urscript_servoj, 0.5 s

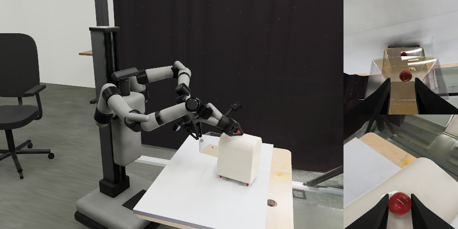R joints -65 11 -22 -69 25 53 -42, 712 7 227, 50 67 -55, 80 -60 0, 27. L joints -99 38 -78 -107 -32 -18 -63, 510 -6 160, 57 1 -82, -1 100 0, 29. Torso joints 240. Base. Camera 1170 -1187 764, -53 77 -34, 82 57 0
servoj([-1.1430, 0.1982, -0.3762, -1.2084, 0.4425, 0.9229, -0.7397]) # right
rq_move(178) # right
servoj([-1.7312, 0.6608, -1.3621, -1.8645, -0.5600, -0.3077, -1.1067]) # left
rq_move(172) # left
set_torso([0.240])
set_base([0.000, 0.000, 0.0000])

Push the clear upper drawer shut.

rq_move(195) # right
servoj([-1.6569, 0.5718, -1.3334, -1.6814, -0.6526, -0.3585, -1.0580]) # left
rq_move(169) # left
set_base([0.000, 0.000, 0.0001])
